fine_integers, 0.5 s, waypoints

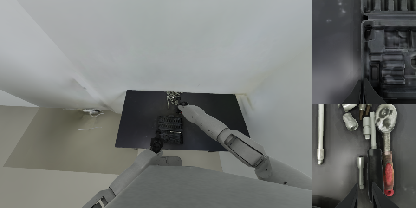R 590 -141 53, 34 4 -94, 16 -99 1, 18. L 321 54 27, 53 -3 -85, -8 -100 -2, 4. Base. Head 0 63. Camera 162 57 976, 46 1 -89, 1 -100 -1
58993,-14074,5280,-30685,-2477,-5469,1793,32070,5356,2736,30105,-1248,8676,377,0,0,0,0,10932

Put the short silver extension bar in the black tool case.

59279,-13377,4090,-30570,-2639,-5443,1687,32184,4973,2957,29953,-1218,8610,0,0,0,-2,0,10930
